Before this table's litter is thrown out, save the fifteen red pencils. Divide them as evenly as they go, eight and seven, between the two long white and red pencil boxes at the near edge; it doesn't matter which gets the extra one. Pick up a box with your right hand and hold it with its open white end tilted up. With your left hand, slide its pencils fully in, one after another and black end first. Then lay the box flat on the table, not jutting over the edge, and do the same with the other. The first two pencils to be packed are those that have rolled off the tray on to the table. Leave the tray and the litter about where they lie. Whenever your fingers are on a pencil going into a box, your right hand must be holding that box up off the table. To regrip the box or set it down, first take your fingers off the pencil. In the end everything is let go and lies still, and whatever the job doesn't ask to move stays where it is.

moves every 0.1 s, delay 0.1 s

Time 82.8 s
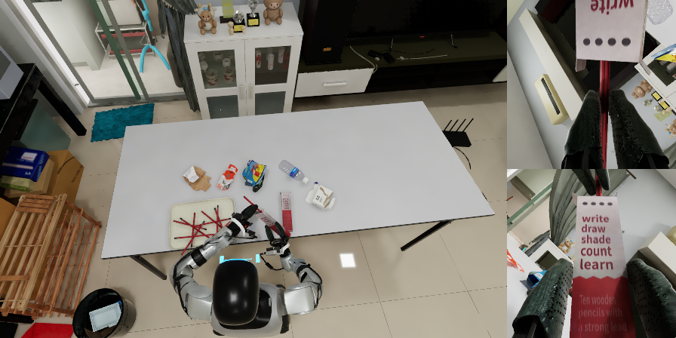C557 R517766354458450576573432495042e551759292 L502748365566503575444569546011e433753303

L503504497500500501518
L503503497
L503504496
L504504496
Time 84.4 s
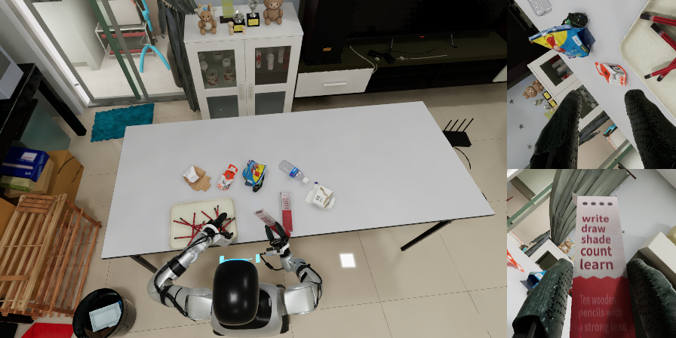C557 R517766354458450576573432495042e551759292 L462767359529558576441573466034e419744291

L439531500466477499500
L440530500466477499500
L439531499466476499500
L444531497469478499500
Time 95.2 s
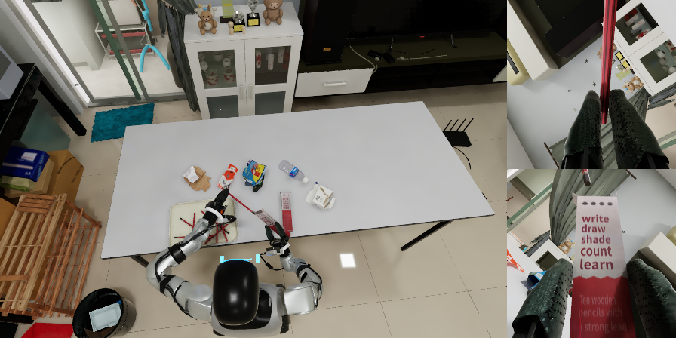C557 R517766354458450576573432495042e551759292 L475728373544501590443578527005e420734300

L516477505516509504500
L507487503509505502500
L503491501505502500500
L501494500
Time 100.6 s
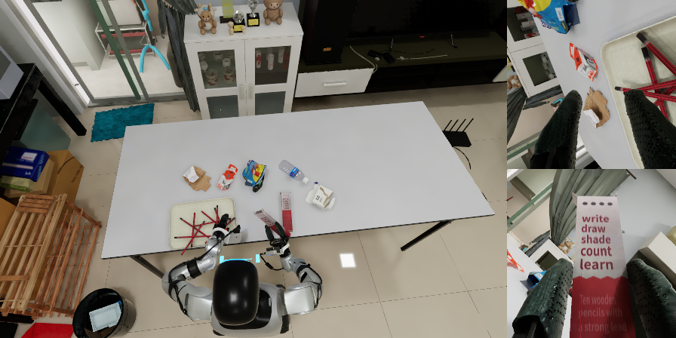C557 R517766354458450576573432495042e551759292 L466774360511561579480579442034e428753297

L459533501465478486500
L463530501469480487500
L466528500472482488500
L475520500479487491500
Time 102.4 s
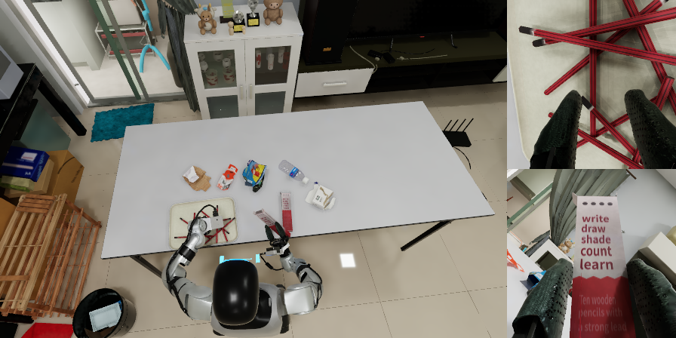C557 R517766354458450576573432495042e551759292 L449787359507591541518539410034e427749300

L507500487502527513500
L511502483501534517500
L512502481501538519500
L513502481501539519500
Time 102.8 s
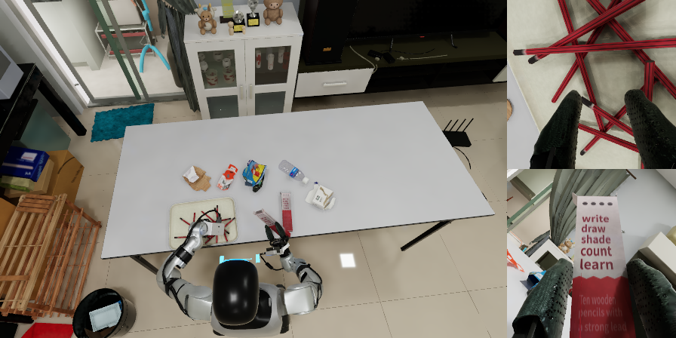C557 R517766354458450576573432495042e551759292 L450787355506591541485541410034e424746298

L512502481501539519500
L512502481501539519500
L511502481502539519500
L511503480502539519500
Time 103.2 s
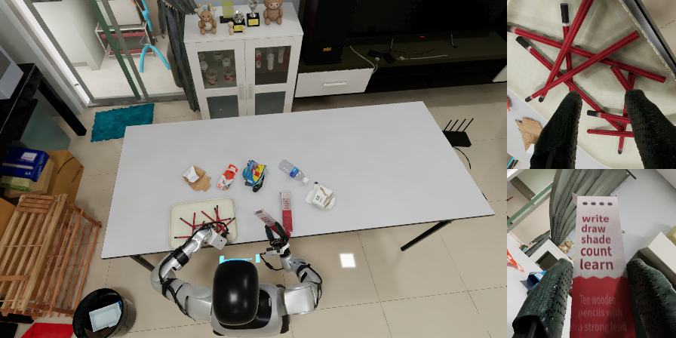C557 R517766354458450576573432495042e551759292 L453786349503591541433532433034e421741297

L511503480501539519500
L511503480501539519500
L509504481500535517500
L507504482500532516500
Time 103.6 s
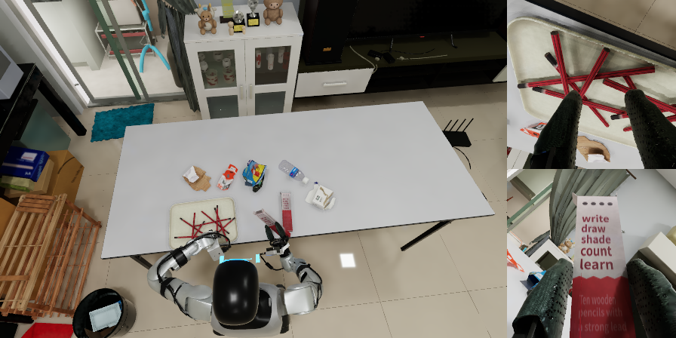C557 R517766354458450576573432495042e551759292 L455785344502591542407517467034e420738297

L505504486500524512500
L504504489499517509500
L502505493499509505500
L501504495499504502500
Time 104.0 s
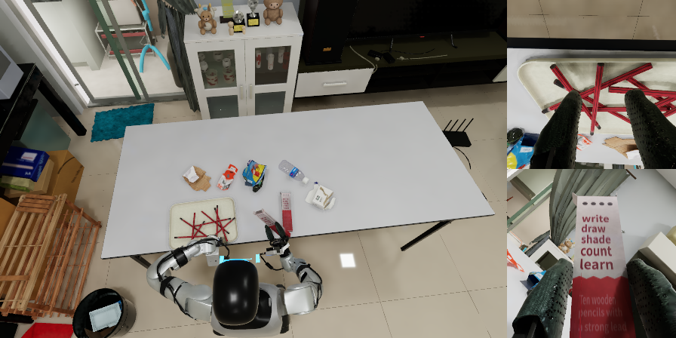C557 R517766354458450576573432495042e551759292 L457785341502591542400505493034e420737298

L500504496
L500504496
L500504497
L500504497
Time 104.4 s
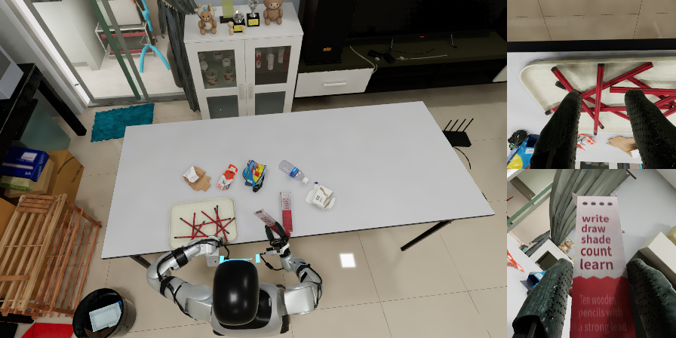C557 R517766354458450576573432495042e551759292 L457785341502591543400504495034e420736298

L500503497
L500502498
hold
hold
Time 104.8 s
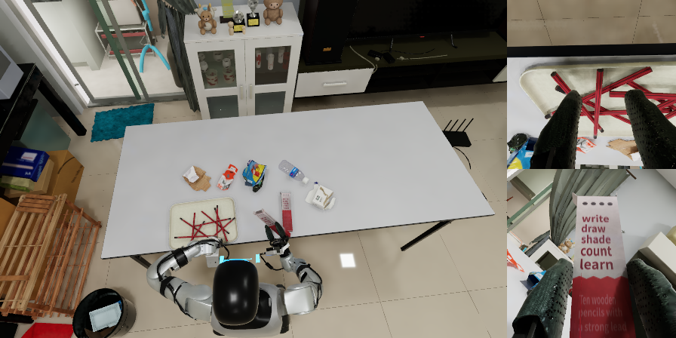C557 R517766354458450576573432495042e551759292 L457786340501591541400504496034e420737298

hold
L502507506501500500483
L503513512502501499483
L501518516501500500491
L498520516
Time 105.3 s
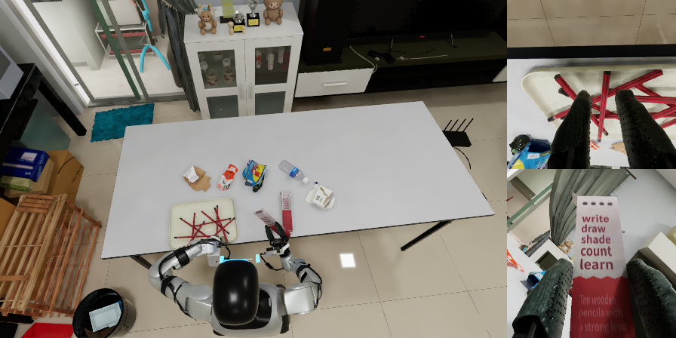C557 R517766354458450576573432495042e551759292 L458789342503591542400505497018e421738299

L498517511
L497514508
L498509504
L498507503
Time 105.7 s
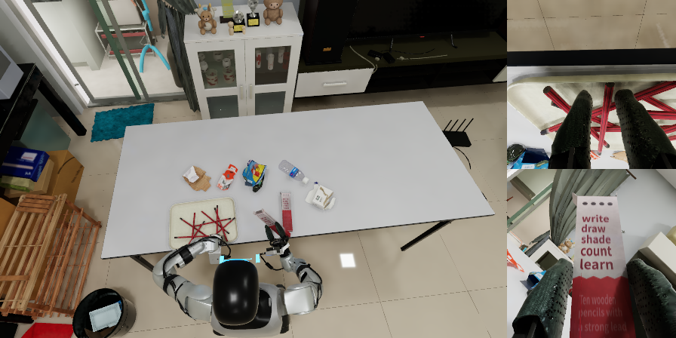C557 R517766354458450576573432495042e551759292 L458795345502591542400504497017e423741301

L499503502
hold
L500500501501500500483
L500499501501500500483
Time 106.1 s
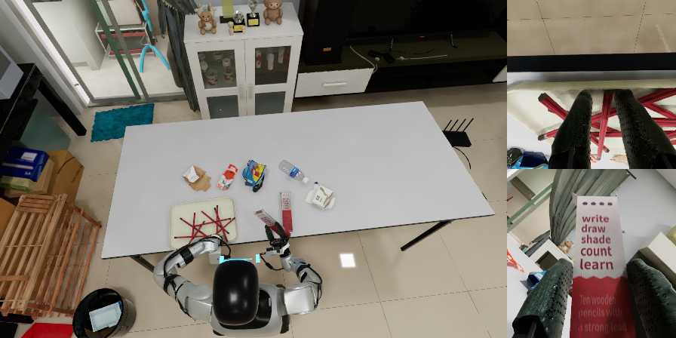C557 R517766354458450576573432495042e551759292 L458796346502591542400504497006e423742301

L500499501501500500495
L500499500500500500495
L500499501500500500495
L500492500500500500506
L499484500
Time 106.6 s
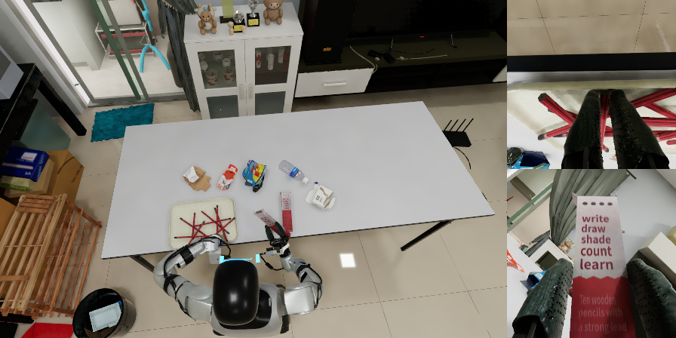C557 R517766354458450576573432495042e551759292 L458796346502590543400504497006e423741301

L503469501494496493500
L506456503489492486500
L508455504482486478500
L509459503477483472500
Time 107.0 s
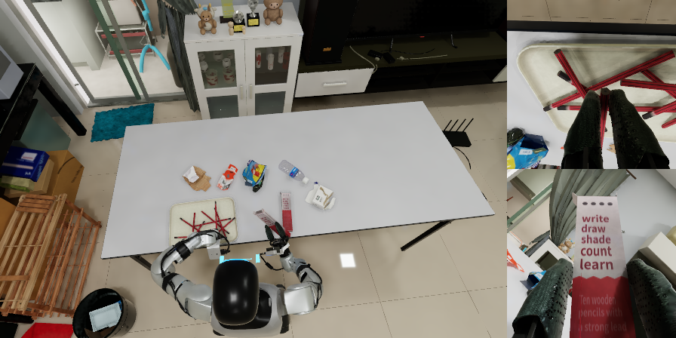C557 R517766354458450576573432495042e551759292 L459785347508593537401512490006e422736303

L510462505474481469500
L511460506474481468500
L512459507474480468500
L511457507475480467500
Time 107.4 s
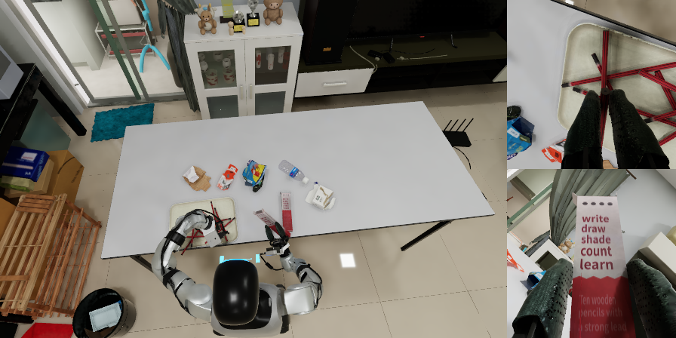C557 R517766354458450576573432495042e551759292 L462772349533593514415536461006e424731307

L511456508475480467500
L511455509476480467500
L510454510476479468500
L509453510476479468500e505486506
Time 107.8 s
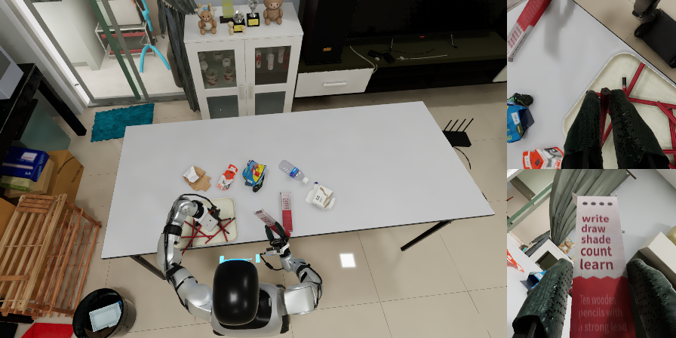C557 R517766354458450576573432495042e551759292 L466758351563577500444546431006e428729311

L509454510475480468500
L509457509474481468500
L508458510474480468500
L508455510475480469500
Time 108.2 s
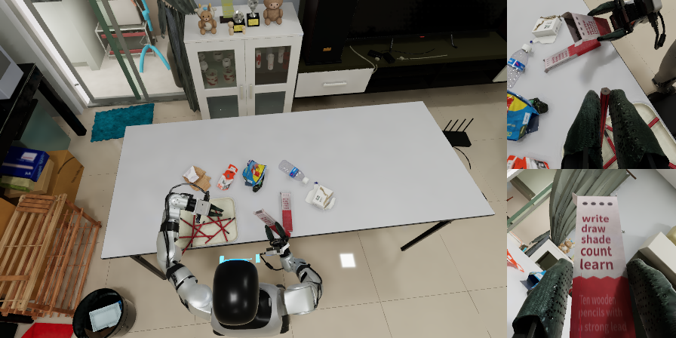C557 R517766354458450576573432495042e551759292 L469741355589546502485533407006e428726311

L508453511475480468500
L510453510476482468500
R503494501500495500490 L510453510476482468500
R505488503501491500490 L509453509476482468500
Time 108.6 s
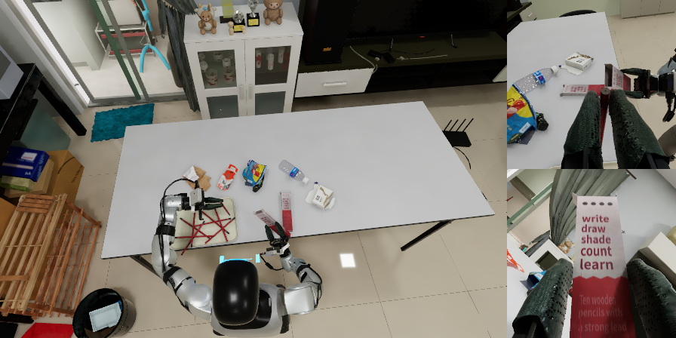C557 R517766354457450575573432496042e551758294 L472727360597514518517504402006e424725307

R508483505502486500490 L509453509476482468500
R509483505502484500490 L510452508476482468500
R508487503501487499490 L511457507478484470500
R507494501499491499490 L513463504481486472500
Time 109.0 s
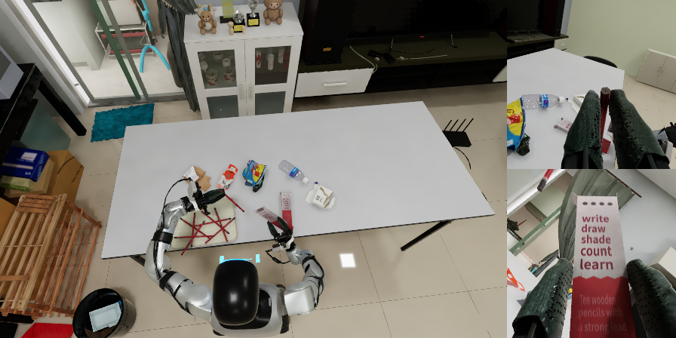C557 R519759357445447564573432506042e553755299 L474714365590489542536467413006e421726303

R505498500499496499490 L515479501488491481500
R503500500 L515489498495495488500
R502501500 L509491498500498494500
L502490499502499496500
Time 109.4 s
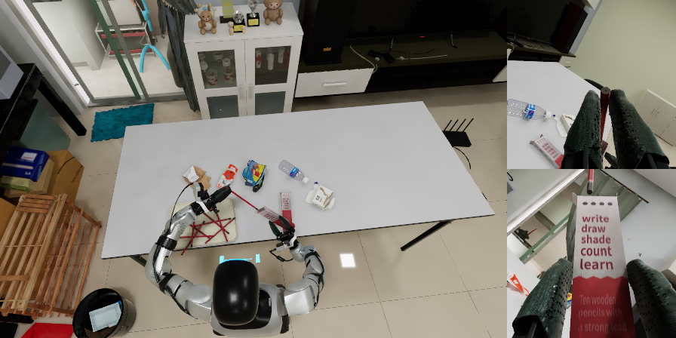C557 R520758356442448563572431510042e553753301 L480712365584482551537451421006e420730301

L498489500502499497500
L498491500502499497500
L498492500
L499492500
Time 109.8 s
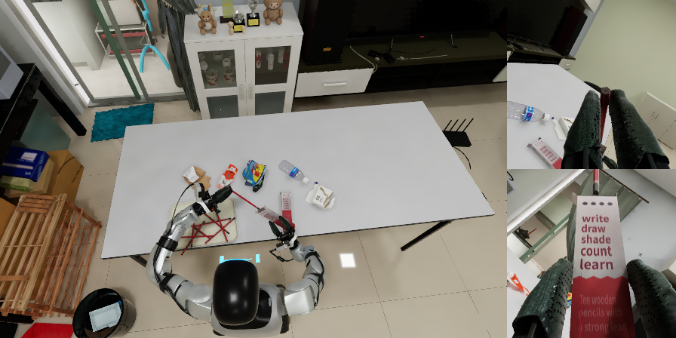C557 R520758356442448563572431510042e553753301 L479711365584481551537451421006e420731301

L499494500
L499496500
L499498500
hold
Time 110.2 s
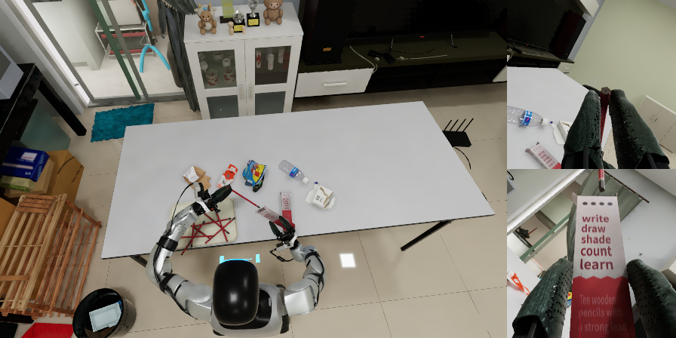C557 R520758356442448563572431510042e553753301 L479710365583479551536451421006e420731301

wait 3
Le505513504
Le512526507
Le518532510
L496496502
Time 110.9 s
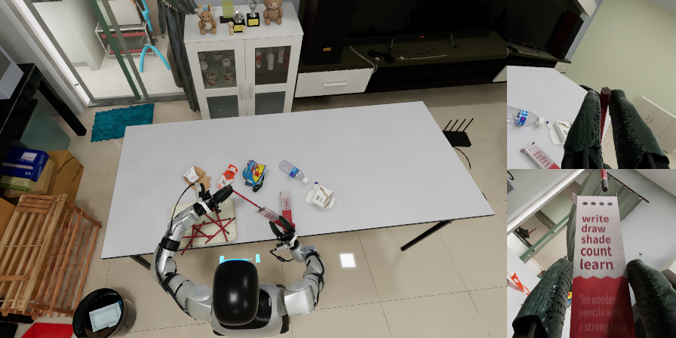C557 R520758356442448563572431510042e553753301 L480710365584477550534451420006e422736303

L496501502
L499509503497499501500
L502509501497501500500
L501507501
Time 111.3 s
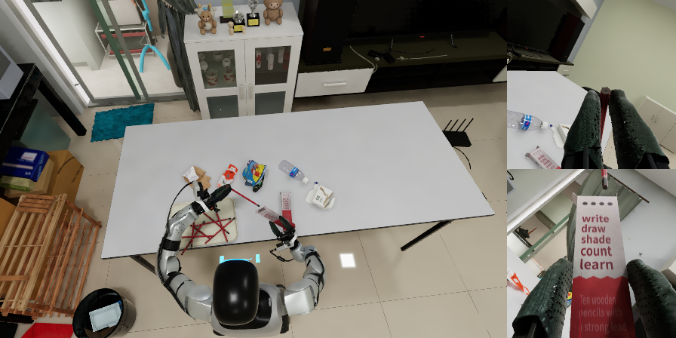C557 R520758356442448563572431510042e553753301 L479708365583478551536453420006e424739304

L500504501
hold
hold
hold
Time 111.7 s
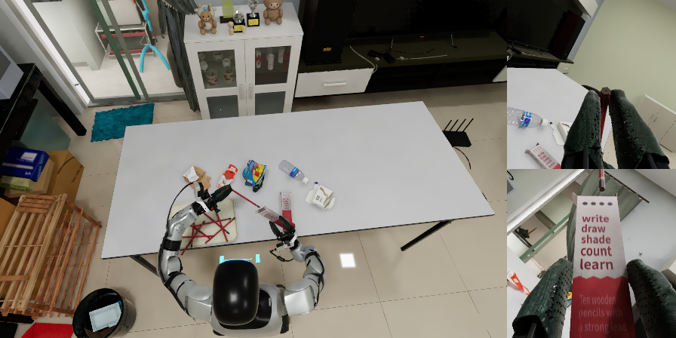C557 R520758356442448563572431510042e553753301 L479709365583478551536452420006e425740304

hold
hold
L502502499500499499500
L504503497501499498500
L507503496
